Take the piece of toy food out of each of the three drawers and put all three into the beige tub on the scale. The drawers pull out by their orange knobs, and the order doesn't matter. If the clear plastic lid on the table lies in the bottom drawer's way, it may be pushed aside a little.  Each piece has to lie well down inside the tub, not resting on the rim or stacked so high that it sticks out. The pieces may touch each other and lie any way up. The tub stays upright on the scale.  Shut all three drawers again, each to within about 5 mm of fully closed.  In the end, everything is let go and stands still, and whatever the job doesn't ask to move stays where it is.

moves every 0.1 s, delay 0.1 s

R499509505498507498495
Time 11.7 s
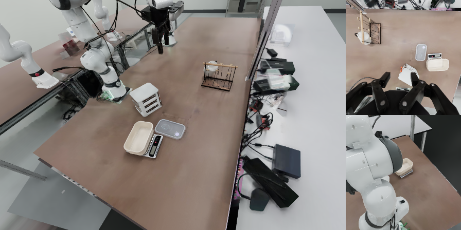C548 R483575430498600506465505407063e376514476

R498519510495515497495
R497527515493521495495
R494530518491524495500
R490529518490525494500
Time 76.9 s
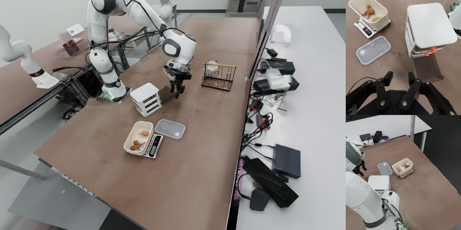C548 R488656437468594488453495588048e415532490

R526510529495494499500
R522509523495495499500
R523509525495495499500
R524510527495495499500
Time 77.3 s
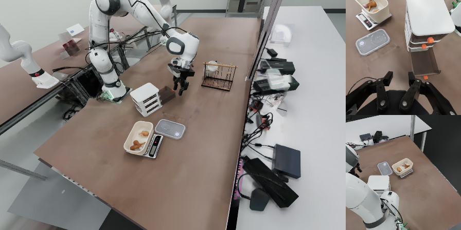C548 R494658446469594485447496585048e418534493

R527510532496495499500
R523508526496497499500
R520510529496496499500
R518511532496496500500
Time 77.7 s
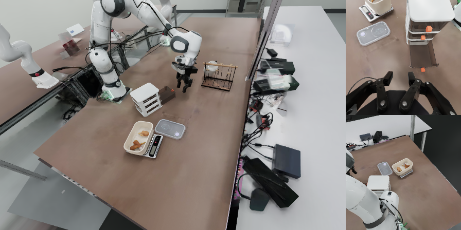C548 R501661455470594482441497581048e420537497

R518513538497495500500
R514510530497497500500
R503513530496499500500
R493516530496501501500
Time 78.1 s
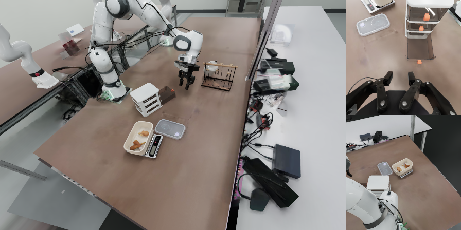C548 R505665466471593479436497577048e422541501

R486519535496501501500
R487515528497502501500
R479517526496502500500
R473518524496502500500
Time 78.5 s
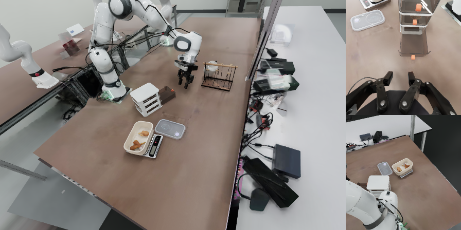C548 R502669475469592478436497577048e422542505

R467520526497502500500
R474516521497502499500
R471512505496501500500
R466508489494501501500
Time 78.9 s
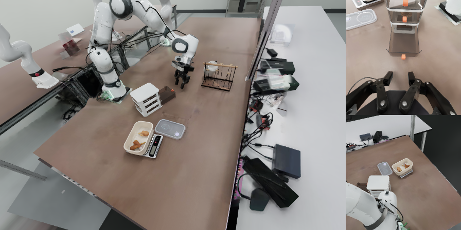C548 R494675481465590476437496577048e421542508

R471504484494501500500
R469500475493501502500
R467497470491500503500
R471495474492499502500
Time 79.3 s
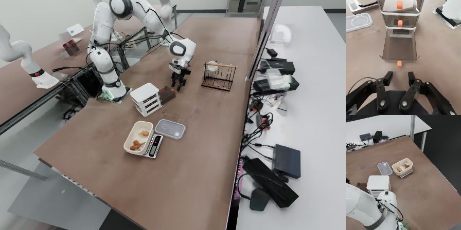C548 R486677476460588473438495578048e420542509

R467493472491499504500
R463492471490499505500
R467491476491499504500
R463491474490499505500
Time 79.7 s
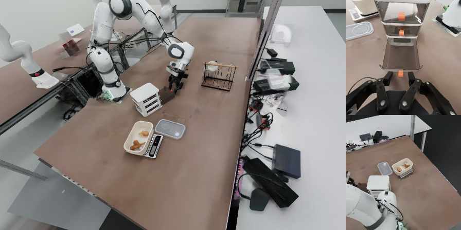C548 R478678469455583469438496578048e420542509

R460491471489499507500
R465490475490499505500
R465491474493499503500
R467491475494499501500
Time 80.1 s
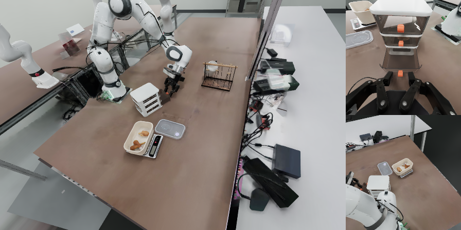C548 R469678462449578464438496579048e419541509

R467491475495499499500
R475492482497498498500
R479493485498498497500
R481494488498498496500e482484500
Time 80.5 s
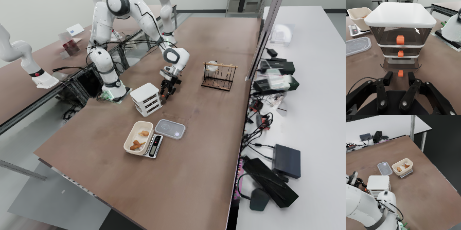C548 R462677456446576463440496580048e418540508

R483495488498497496500e483485501
R484495489498497496500
R485496491499496497500
R486496491499496497500
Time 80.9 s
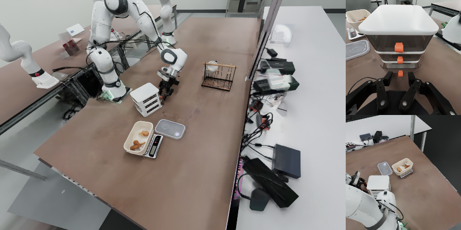C548 R459677453447576463440497580048e416538508

R487496491499496497500
R488496491499496497500
R489496492499496497500
R491496494499496497500
